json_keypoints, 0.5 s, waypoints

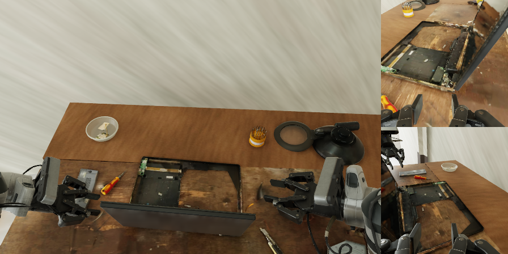R 413 -237 168, 45 78 -43, 88 -47 6, 48. L 406 236 93, 18 -77 -61, -98 -22 -2, 46. Camera 3 -26 839, 69 0 -73, 1 -100 1
{"right": {"points": [359.7, -330.6, 220.5, 383.1, -220.6, 166.3, 443.2, -252.5, 170.5]}, "left": {"points": [384.5, 329.1, 165.3, 374.0, 229.0, 92.0, 438.9, 243.4, 93.2]}}

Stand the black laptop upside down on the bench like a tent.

{"right": {"points": [328.7, -314.3, 92.5, 313.5, -196.9, 53.1, 379.1, -202.3, 70.4]}, "left": {"points": [381.4, 320.2, 95.4, 347.7, 206.7, 57.1, 410.9, 201.2, 74.0]}}
